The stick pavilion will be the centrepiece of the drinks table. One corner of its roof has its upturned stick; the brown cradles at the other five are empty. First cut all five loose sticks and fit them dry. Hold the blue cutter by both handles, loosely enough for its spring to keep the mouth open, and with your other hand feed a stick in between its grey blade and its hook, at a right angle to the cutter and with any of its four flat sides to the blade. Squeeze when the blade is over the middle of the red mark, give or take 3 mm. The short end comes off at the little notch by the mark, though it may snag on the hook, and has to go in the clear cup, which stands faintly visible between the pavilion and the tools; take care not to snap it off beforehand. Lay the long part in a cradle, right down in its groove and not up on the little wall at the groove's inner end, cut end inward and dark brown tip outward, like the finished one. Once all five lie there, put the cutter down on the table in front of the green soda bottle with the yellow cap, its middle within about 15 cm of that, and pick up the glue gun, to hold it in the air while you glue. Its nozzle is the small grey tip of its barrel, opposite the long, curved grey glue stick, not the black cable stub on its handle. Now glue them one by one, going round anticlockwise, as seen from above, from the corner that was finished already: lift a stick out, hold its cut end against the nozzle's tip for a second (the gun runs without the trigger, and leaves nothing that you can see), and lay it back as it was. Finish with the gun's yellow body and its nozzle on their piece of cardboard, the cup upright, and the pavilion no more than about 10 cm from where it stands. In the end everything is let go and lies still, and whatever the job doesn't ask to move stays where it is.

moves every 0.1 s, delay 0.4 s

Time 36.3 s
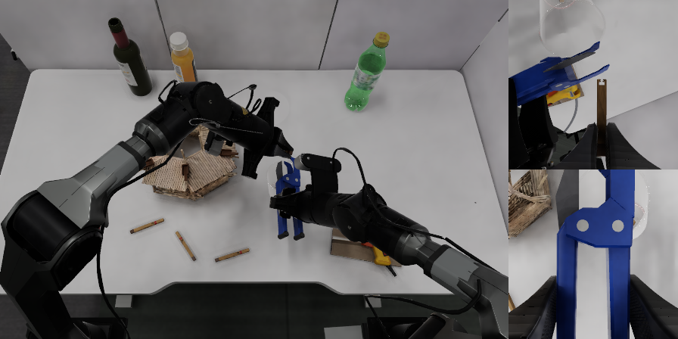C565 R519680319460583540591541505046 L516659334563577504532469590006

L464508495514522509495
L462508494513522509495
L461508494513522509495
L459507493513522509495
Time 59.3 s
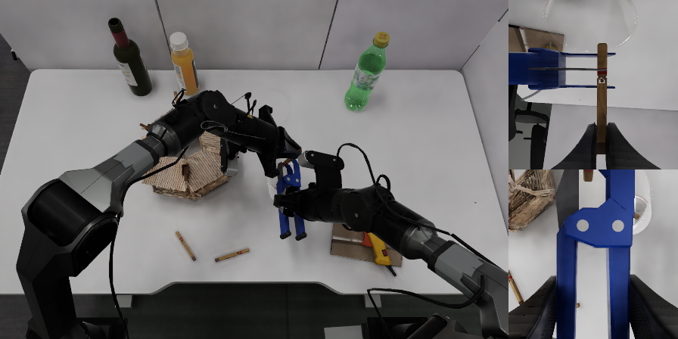C565 R519680318456583535589546505046 L523667338573569503493503600006

L501501496
L500501498
hold
hold
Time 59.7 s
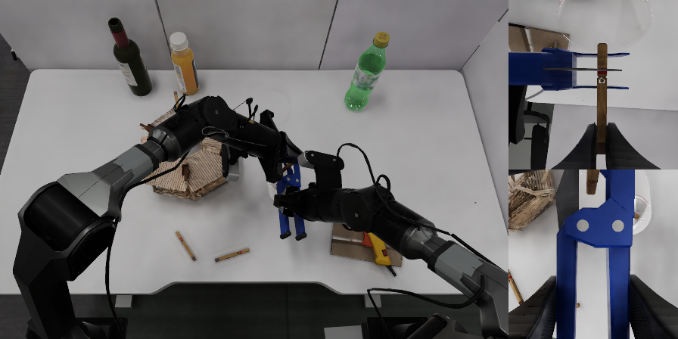C565 R519680318456583535589546505046 L523668336573569503493503600006

hold
hold
hold
hold
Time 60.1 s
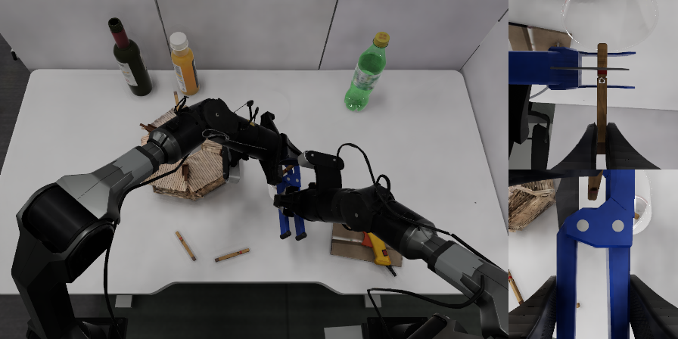C565 R519680318456583535589546505046 L524668335573569503493503600006

hold
hold
R500500500500500500480
R500500500500500500480
R500500500500500500489
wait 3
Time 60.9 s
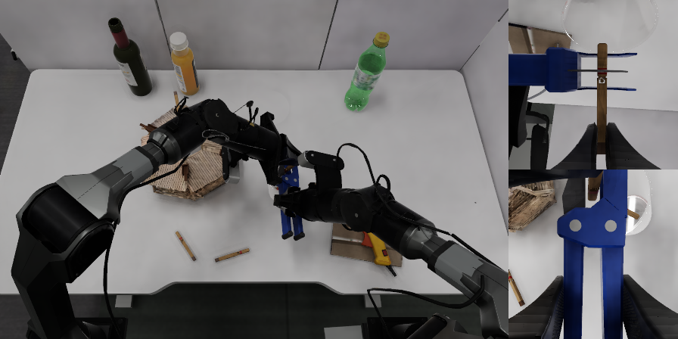C565 R519680318456583535589546505034 L524668335573569504493503600006

R499499500500500500517
R499499501500500500517
R499499501500500500507
hold
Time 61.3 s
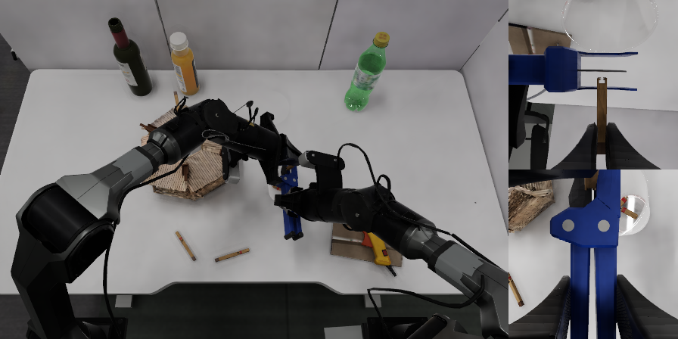C565 R519680318456583535589545505029 L524668335573569504493503600006

hold
hold
hold
hold
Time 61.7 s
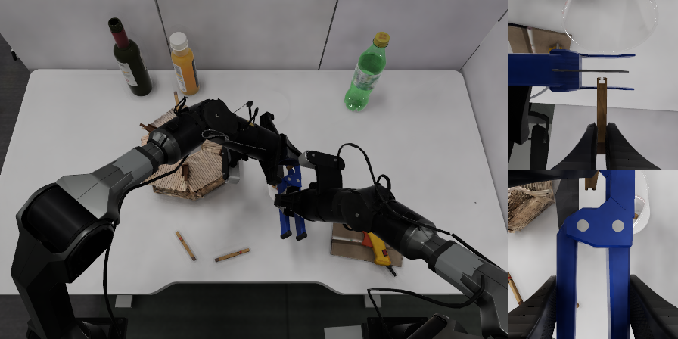C565 R519680318456583535589546505046 L524668335573569504493503600006

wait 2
L502494503
L504487506
L498483504504504502495
L491485500507508505495
L481489494511513508495
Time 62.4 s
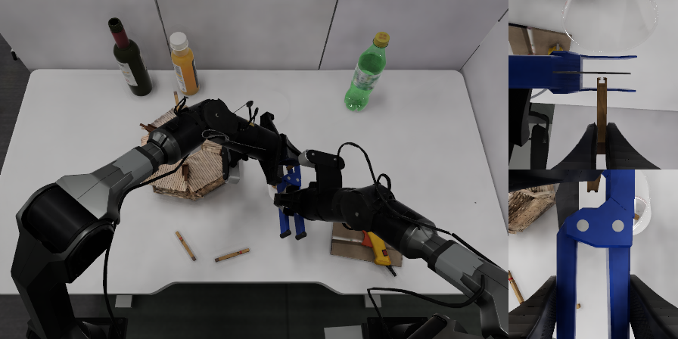C565 R519680319456583535589546504046 L524668335573568504493502600006

L475487493515515509495
L471489492517517511495
L468494492516517512495
L464502491515518513495
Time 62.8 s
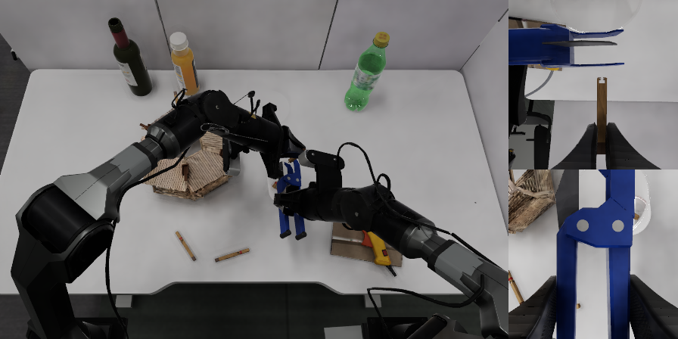C565 R519680319456583535589546504046 L524662336572569504497497600006

L462507491514518514495
L460511492513518514495
L459513493513518514495
L457515493513519514495
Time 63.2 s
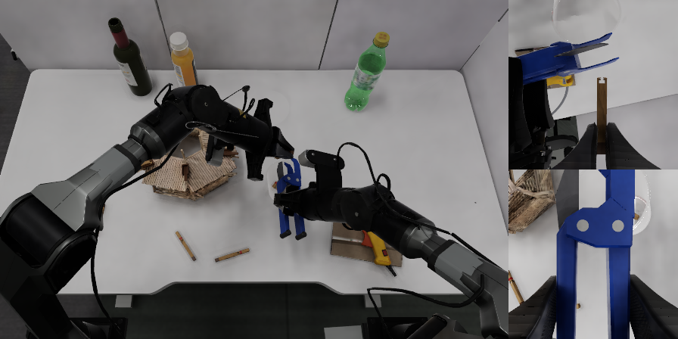C565 R519680319456583535589546504046 L516658333566575504516480597006

L455517493513519514495
L454516493512520514495
L454514494512520514495
L455511495512520514495
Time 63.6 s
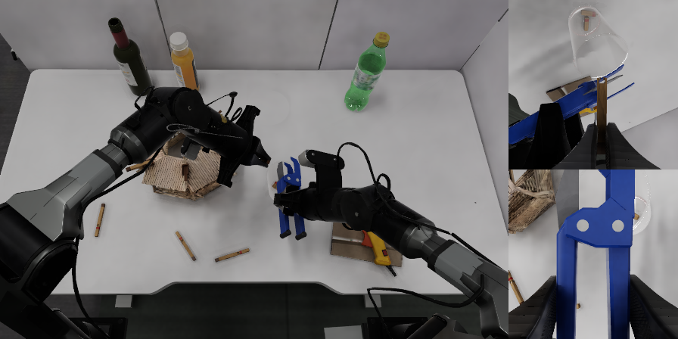C565 R519680319456583535589546504046 L504660330557582503539470587006

L456510496511520513495
L459509498510521514495
L461508498509521514495
L464507499508521515495
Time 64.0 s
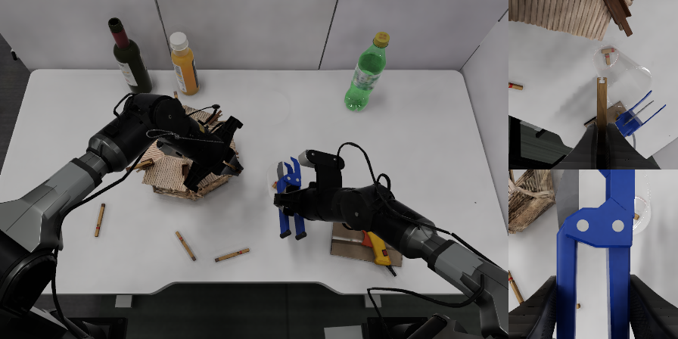C565 R519680319456583535589546504046 L491664328546589504560465572006

L465507500507521515495
L467508501506521515495
L469509502505521515495
L477507502503514511495
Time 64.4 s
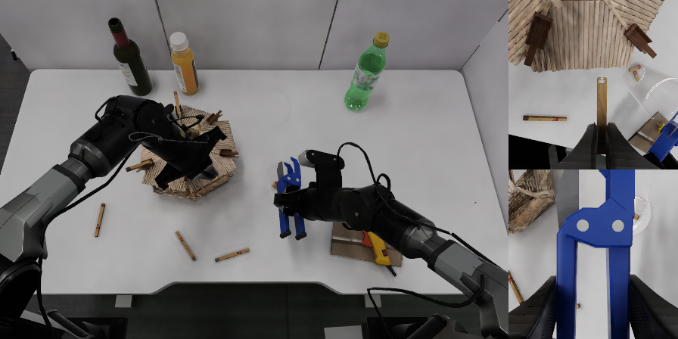C565 R519680319456583535589546504046 L479666327536593505579467551006

L480507502502512510495
L482508503501511510495
L485507503500509508495
L488510502499506507495
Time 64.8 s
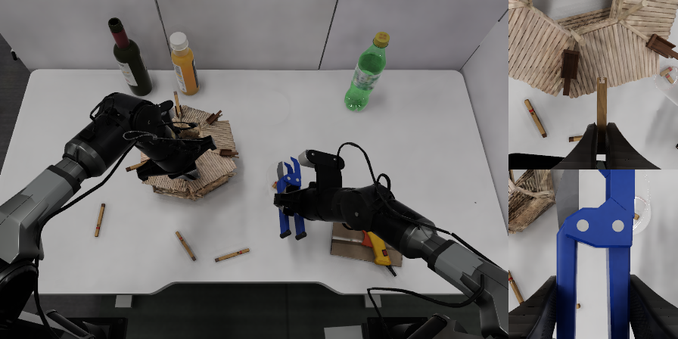C565 R519680319456583535589546504046 L471668327524597506592475529006

L491512501498503506495
L492513500498502505495
L493514500498502504495
L493515499498501504495
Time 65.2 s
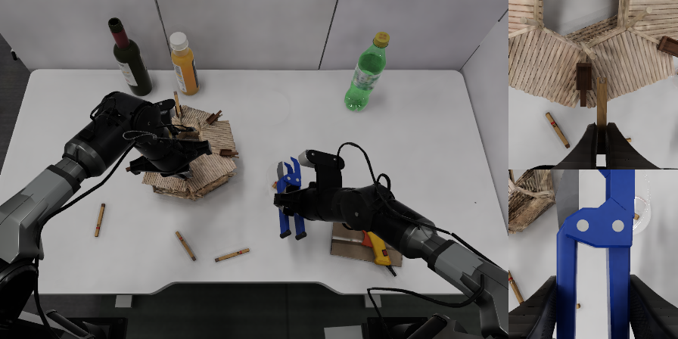C565 R519680319456583535589546504046 L467669328518598507596481518006

L494515499498501503495
L495512501499500503495
L495509502
L495507502
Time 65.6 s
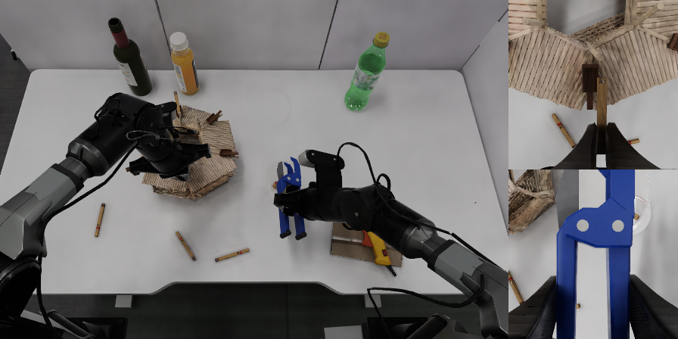C565 R519680319456583535589546504046 L466671328516599505597483516006

L495506502
L495506502
L496506502
L496505502
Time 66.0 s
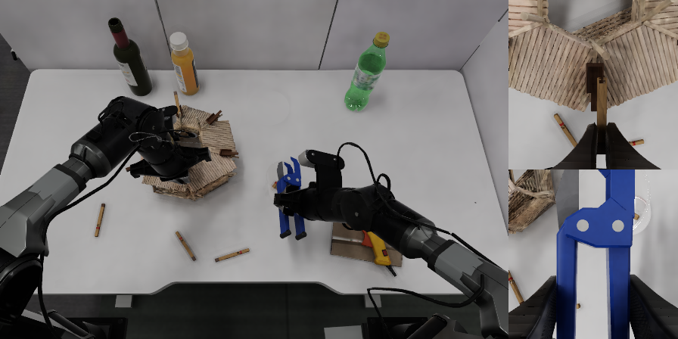C565 R519680319456583535589546504046 L466673327515599504597484516006

L498503501
hold
hold
hold
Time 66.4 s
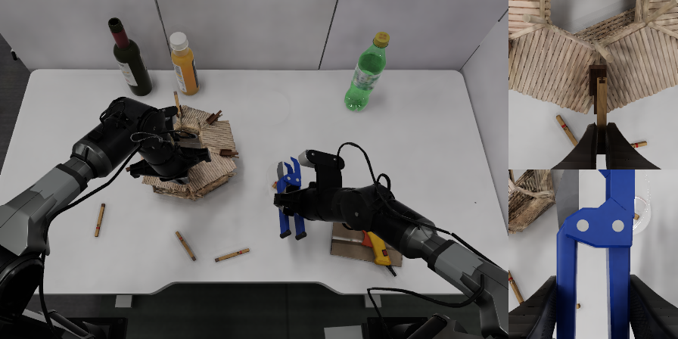C565 R519680319456583535589546504046 L465674328514599504598486516006

L501501500500499499495
L503501499500498499495
L503503498
L503504498
L502505498
L503505498
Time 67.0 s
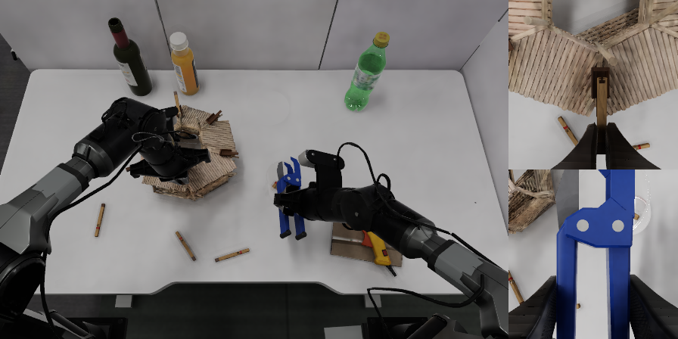C565 R519680319456583535589546504046 L465675328513599504598486516006

L502504498
L502503499
L502502500
L502501500
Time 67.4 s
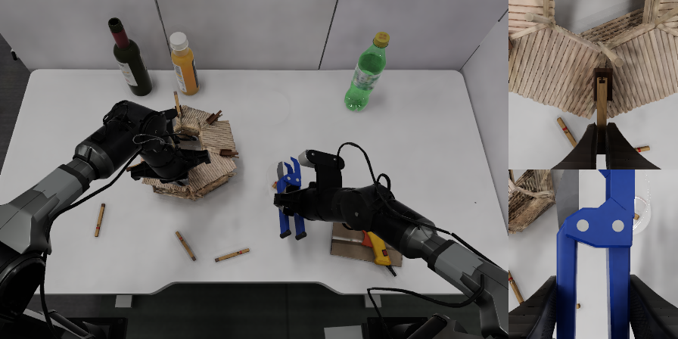C565 R519680319456583535589546504046 L465676328513599504597486518006

L501501500
L501500501
hold
hold
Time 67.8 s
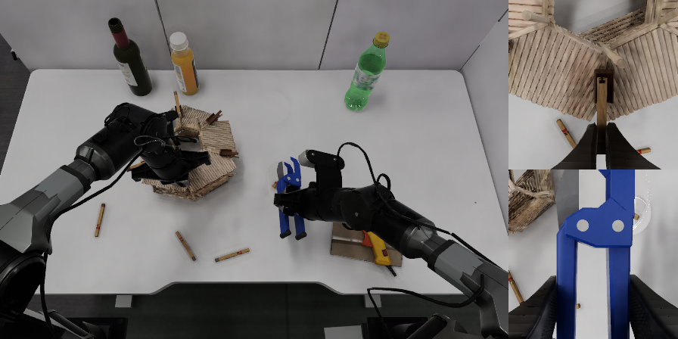C565 R519680319456583535589546504046 L465677328513599504597486518006

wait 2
R500499500499500504500 L501499500500500499516
R501499500498499508500 L501499500500500499516
R501499499498499511500 L501498500500500499511
R502499498497499513500
R501499497498499509500 L498490502
R500498497499499505500 L494482504
R500499497 L479484502503501500506
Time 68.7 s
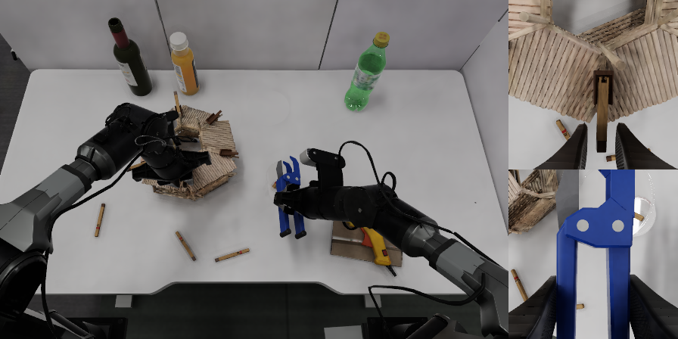C565 R519680319452581534587550505046 L465678328514599504597486518020

R502500497 L465490498505502501506
R502500497 L462495496506503501500
R501500497 L460502494506504502506
R501500497 L459506494505505504505
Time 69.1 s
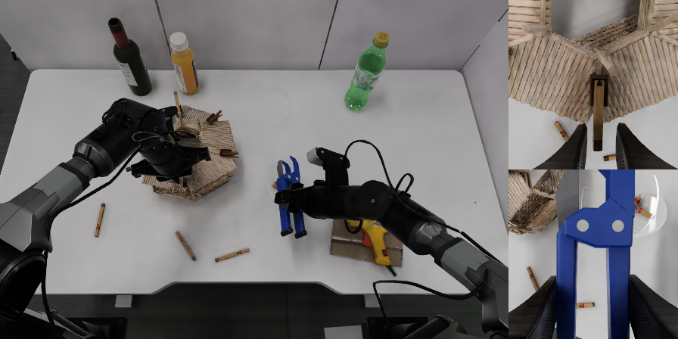C565 R519679319444577532582557504046 L465675329514599505597485517022

R501500498 L457509493504505505500
L469506495503504504500
L470510495503504504505
L467514495503504505505
